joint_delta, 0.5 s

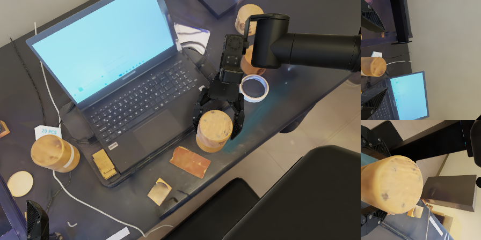R joints -41 -56 63 -94 -26 -17 87, 274 -117 88, -57 60 -56, 73 69 -1, 86. L joints 32 17 51 -158 46 54 -24, 374 320 280, 92 -29 -25, -29 -96 2, 108. Camera 171 65 778, 26 -19 -94, -59 -81 0

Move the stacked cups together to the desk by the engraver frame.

R502484498456498540457459
